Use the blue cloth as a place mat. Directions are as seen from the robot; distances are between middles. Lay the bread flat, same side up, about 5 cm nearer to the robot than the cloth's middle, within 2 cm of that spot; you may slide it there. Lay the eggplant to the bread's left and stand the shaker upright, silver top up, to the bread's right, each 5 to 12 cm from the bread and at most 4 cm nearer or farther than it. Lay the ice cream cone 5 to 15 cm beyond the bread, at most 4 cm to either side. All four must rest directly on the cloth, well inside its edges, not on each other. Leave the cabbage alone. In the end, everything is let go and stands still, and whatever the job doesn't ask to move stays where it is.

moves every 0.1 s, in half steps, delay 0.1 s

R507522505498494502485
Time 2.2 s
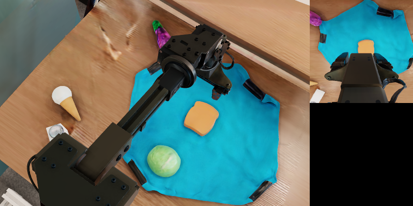C567 R516663330509600504419505558056

R515544507496490504485
R523564510495484507477
R527568514495484507484
R525556508495490507491
R522546504496492504500
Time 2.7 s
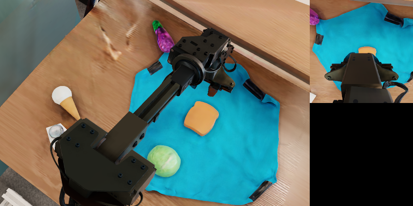C567 R519673333504600502412503547028

R520538504498492502500
R518534504498494502500
R516530503498496502500
R512524499
R510520497
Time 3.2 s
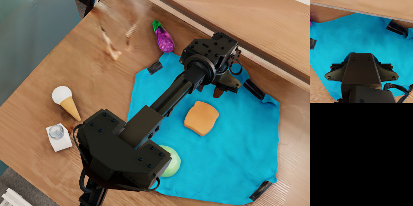C567 R522680335501600500409501541027

R510518497500498500500
R510520497
R510522497500500502500
R508520497498500502500
R508514495
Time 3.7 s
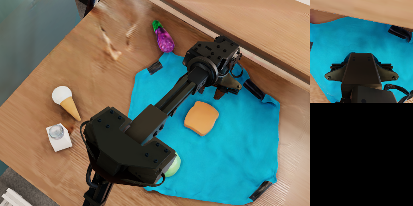C567 R523683336500600500408500539027

R506510495
R506506495
R505504493
R505504493
R505504493
R506504495
R504504498
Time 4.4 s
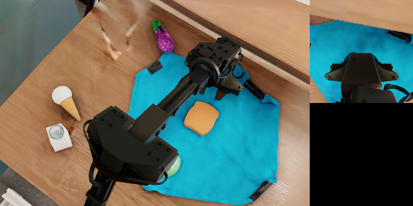C567 R523684336500600500408500539027

R502504498
hold
hold
R500508498
R500514500
R495514494
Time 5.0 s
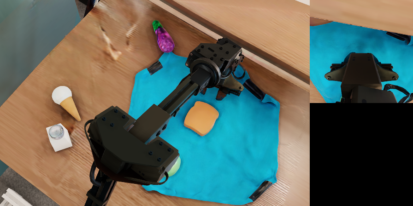C567 R524685336501600501408500539027

R493508487
R487504471
R483496461
R482492459
R487492465
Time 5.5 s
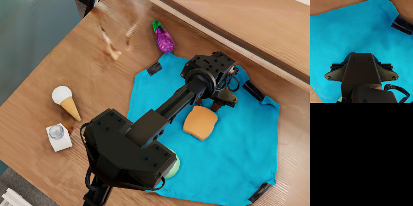C567 R521689331500600500408500539027

R490490473
R494492482
R495492486
R495492486
R493492485
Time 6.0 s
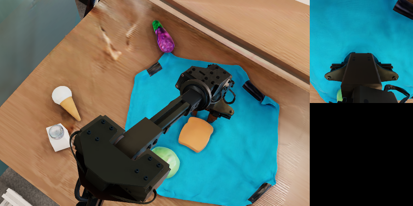C567 R519689325500600499408500539027

R493492487
R495492486
R495492486
R495492492
R498492496
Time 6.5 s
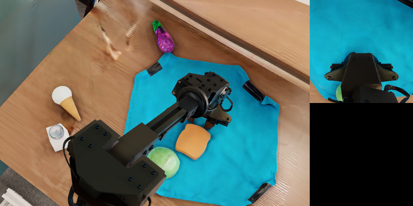C567 R518689322500600499408500539027

R500492500
R500494500
R500494500
R500492500
R500494502
R500496502
hold
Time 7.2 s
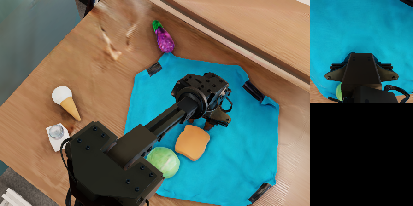C567 R518688321500600499408500539027

hold
R498478504504496500500
R497458508508492497500
R488448527516484497512
R480448542522478498512
R475460552524476498515
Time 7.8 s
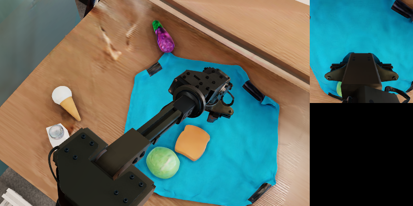C567 R518681324502600508405499532034

R471470559524474496509
R468478565526474496512
R468480565526474496508
R470486565526472496507
R468490565526472496500
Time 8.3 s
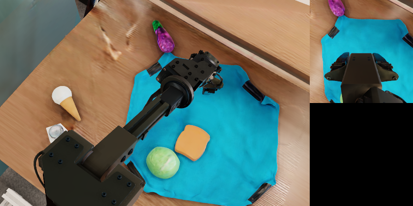C567 R512675336500596529401497510053

R465496563524474496500
R465500563524474496500
R464506565524474498500
R465518561518476498500
R473516540510484499500
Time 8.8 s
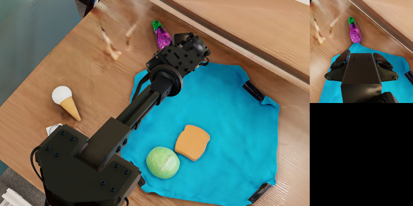C567 R506672351497586551401503488055

R477520534508486501500
R479520536510486499500
R481522534508490499500
R478522528506490501500
R482514520504492502500
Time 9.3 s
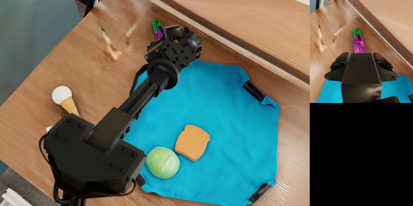C567 R503675359493581558403507478055

R487516513
R489518515500496502500
R487520515502496502500
R487522515502496502500
R487522513500494502500
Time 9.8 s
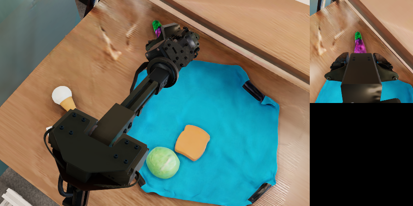C567 R502677362491579561403508475055

R487518513
R489512509
R491508507
R491508507
R491508507
R491508507
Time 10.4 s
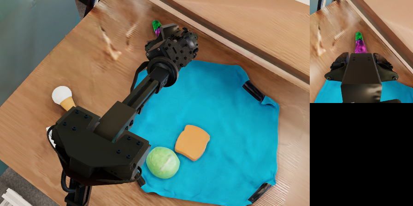C567 R501678363490579561404508474055

R494506505
R496504502
hold
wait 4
R499508506
R497516514
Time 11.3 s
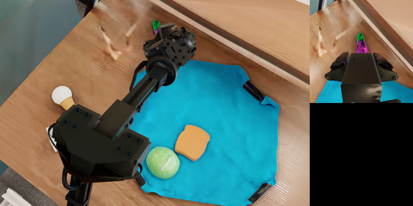C567 R500679364489579560404507473055

R496526518
R494528519
R493526517
R495522514
R497514510500500500490
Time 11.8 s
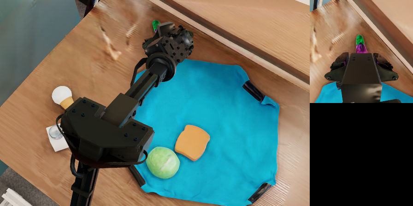C567 R500685368489579561404508473055

R499508506500500500490
R498504502500500500465
R500500500500500500470
R498500500500500500483
R498500500500500500488
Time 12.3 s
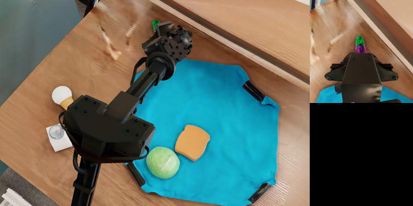C567 R499686369489579561404508473029

R500500500500500500488
R500500500500500500489
R501490494
R503480488
R499468470
R496458454
R496462456
R497472466
R501482470
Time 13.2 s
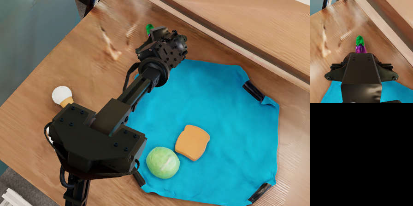C567 R496682363488579560405507471029

R504484476
R506484481
R507484483
R506486481
R504488482
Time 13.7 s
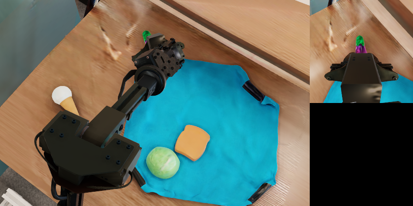C567 R494681358487579560405507471028

R507488483
R509488489
R509490493
R510492495
R510490495
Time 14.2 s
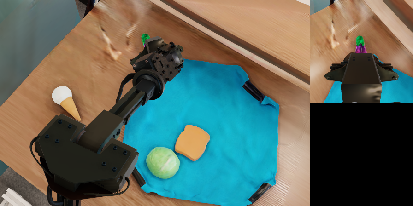C567 R494680356487579560405507471028

R510490495
R508494497
R504498498
hold
hold
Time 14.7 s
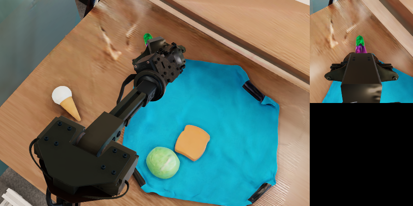C567 R495679356488579560404508471028

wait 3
R500490474500504500490
R501480446500508500490
R504482431502512500490
R506486429502514500490
R504492427500514500490
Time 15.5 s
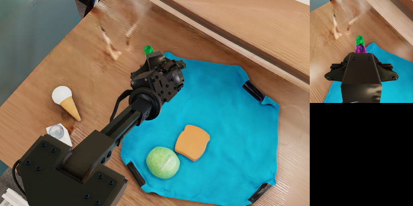C567 R495677345491579561403507477028

R504492457502508498490
R504500457502508498490
R501512446500510500490
R501514442498512502490
R505506465500508500490
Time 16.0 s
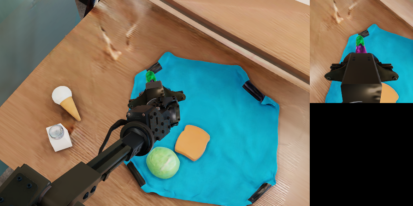C567 R495678331497579562401507485028

R504512478500506500490
R502520480
R500522478500504500490
R500520482
R499516486498504502490
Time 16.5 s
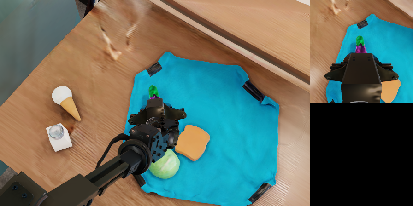C567 R496681325500578563401509490028

R500516496
R500516504
R499518506
R497522506
R495520507
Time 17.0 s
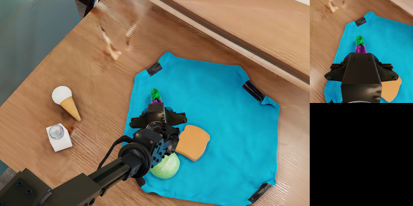C567 R497683324502577564401509492028

R496514504496500502518
R496512502496500502518
R496508502498498502512
R494508501
R494508503
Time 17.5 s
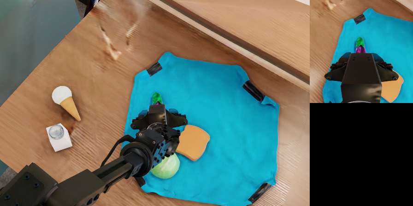C567 R498684324503578563401509494045

R494508503
R494506501
R496502502
hold
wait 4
R499482488
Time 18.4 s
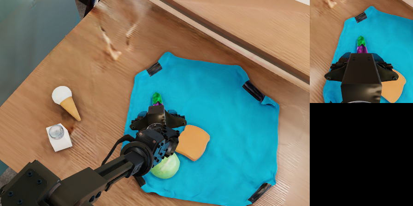C567 R497686324502578562401508493045

R500462476
R492442479494498497500
R483426487488494495500
R457420490481488492507
R435418490475484492507
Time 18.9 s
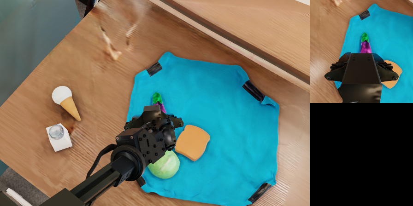C567 R494677319500585552400505492046

R423436493477480492508
R423456495481482494505
R431470492482484496500
R431476490482484496500
R427482486480486496500
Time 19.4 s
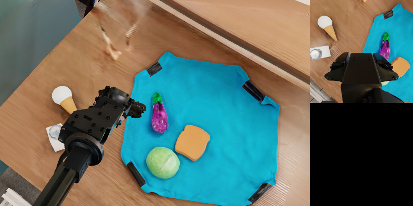C567 R477666316498595531402505480055

R431486488482486496500
R431494488482484496500
R431500486480486496500
R432504486482486498500
R461504491490490499500
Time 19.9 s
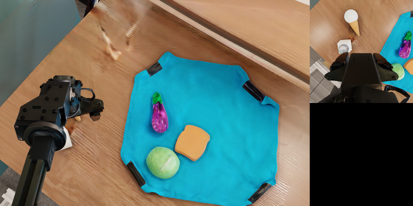C567 R460664313498599515404503471055

R473510492490492497500
R473514492488496497500
R471516491488494497500
R477514492490494497500
R486508495494496499500
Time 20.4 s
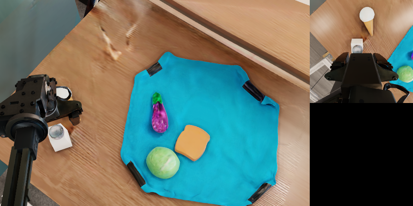C567 R452667312498600506406501466055

R494510497
R498512496496500498500
R498516496
R498518496
R498516498496500498500
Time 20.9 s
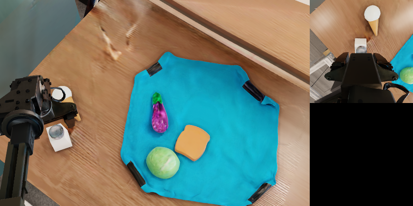C567 R451669311499600503407500464055

R498514498
R500508498
hold
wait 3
R500514500
R500528498
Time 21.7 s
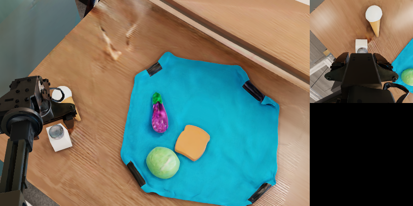C567 R450671311499600502407500465055

R498538496
R500542496
R500536498
R502530496
R502520498500498498491
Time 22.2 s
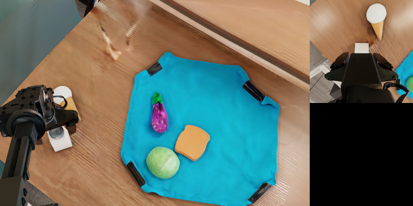C567 R449680312499600502406500465055

R500512498500498498491
R500506498498500500466
R500502498498500500470
R500502498500500500483
R502502500500500500488
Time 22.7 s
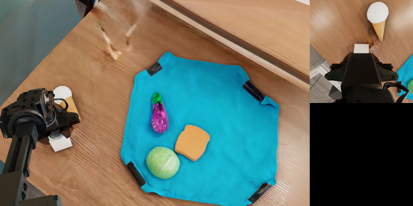C567 R450682311500600502407500464030

R500502500500500500488
R500500500500500500488
R500486500
R500474500
R502458500
R506446499
R507446505
R510454505
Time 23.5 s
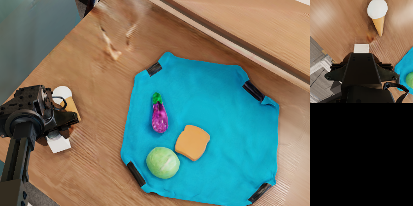C567 R450676310500600498407500464030

R508472503
R504484504
R506488501
R504488502
R504488502
R504490502
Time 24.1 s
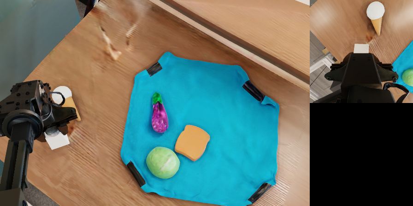C567 R450673310500600499407500463030

R504494502
R502496502
hold
hold
hold
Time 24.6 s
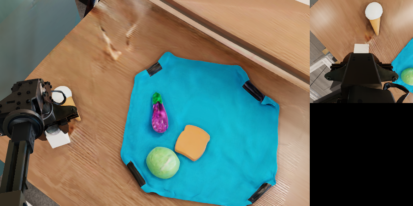C567 R451672310500600500407500464030

hold
R526490494
R551480489500502500490
R567478488502510500490
R573484488500512500490
R571486486500510500490
R573490486500510500490
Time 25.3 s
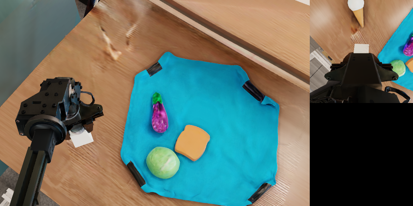C567 R464667309501600501407501464030

R575492483500510500490
R577496483500512502490
R551496487500510502490
R549500486498512502490
R561502487498508502490
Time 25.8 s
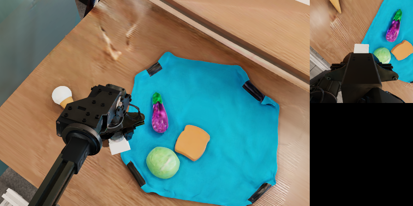C567 R480666305501600501405501468030

R573500486500512500490
R549502490500510502490
R549510488498510502490
R561514489498508504490
R573514486498510504490
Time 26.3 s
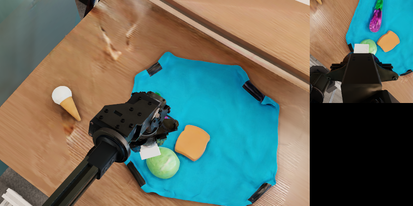C567 R494664303502600502404503471030

R551512489498510502490
R549518490498510502490
R561522491498506502490
R573524486498510502490
R549520490500510502490
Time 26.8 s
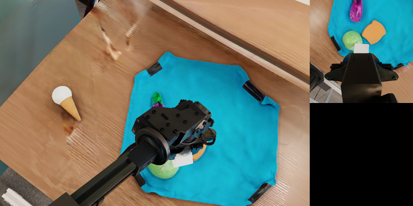C567 R509666300501600500403501476030

R547528492500508502490
R556534493
R559538491502508502490
R538530493500508502490
R526530496
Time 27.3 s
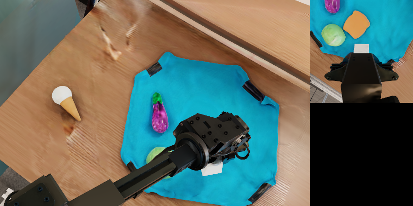C567 R521671297500600500402500480030

R522534500
R520536498502504500490
R518532498
R514524499
R508524499
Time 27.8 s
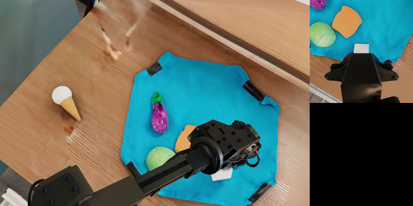C567 R525676296501600500402501481030

R506522503
R504524504
R502524502
R500524502
R500520502500502502518
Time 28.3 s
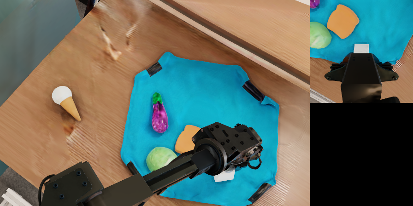C567 R527679297502600501402502482030

R500514502500502502518
R500512502500502502512
R498512502
R498512502
R498512502
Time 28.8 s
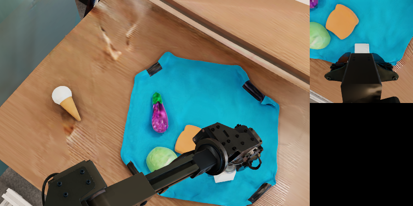C567 R527680297501600501402501482046

R498508502
R500504500
hold
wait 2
R498474500
R500448500
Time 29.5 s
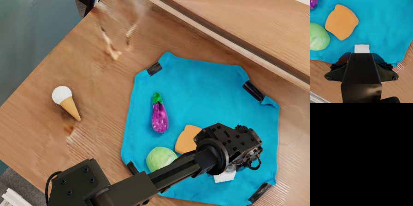C567 R527681297500600501402500482046

R492440503
R489438509
R463454517502494498500
R442468527502490498500
R454476524500490498500
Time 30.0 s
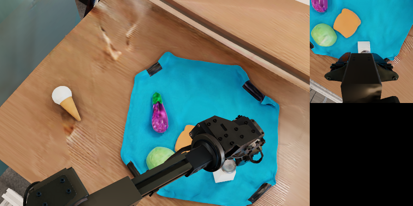C567 R524672298501600502402501482046

R446486525498488500505
R436488528498488500505
R425486533498484500500
R423486533500484500500
R422488531498482500500
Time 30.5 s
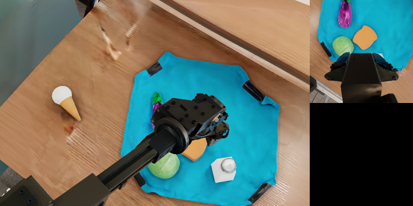C567 R511669305501600502403501475050

R422490531498482500500
R448492521498486498500
R447494519498486498506
R436494524498486500506
R424494529498482500500
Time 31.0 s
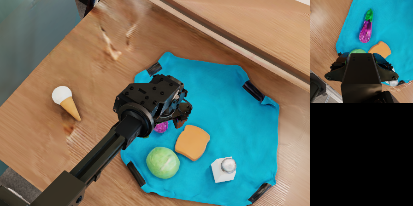C567 R497669312500600502406501467054

R447496517498486498500
R447496517498484498500
R438496522498484498500
R426498527500482498500
R449498517500486498500
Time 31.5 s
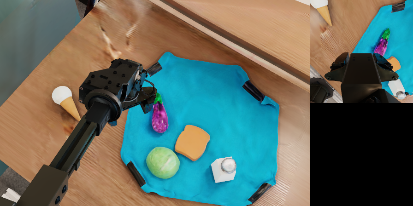C567 R482669318499600502409500459056

R451500518498484498500
R442502525498486498500
R428506530498482496500
R451504518498486496500
R451506518498486498500
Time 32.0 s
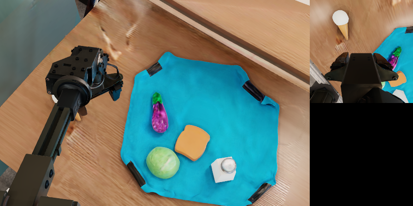C567 R469669324498600502413500450056

R442508525500488498500
R436510528498486498500
R457506516498488496500
R467510511498490496500
R467510513500492498500
